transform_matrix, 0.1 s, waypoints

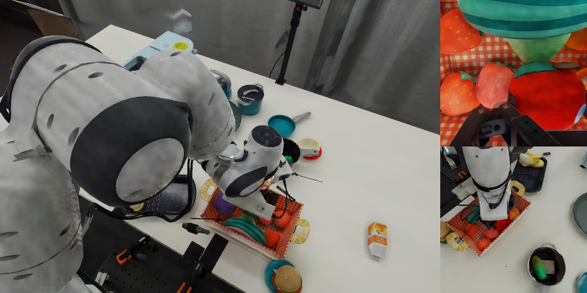R 457 -167 64, -1 1 -100, -1 100 1, 70. Camera 72 -255 871, 53 28 -80, 47 -89 0
matrix: -1.000 -0.009 -0.007 0.457 -0.009 1.000 0.006 -0.167 0.007 0.006 -1.000 0.064; gripper: 0.070

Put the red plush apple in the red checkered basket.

matrix: -1.000 -0.009 0.000 0.460 -0.009 1.000 0.006 -0.167 0.000 0.006 -1.000 0.068; gripper: 0.029
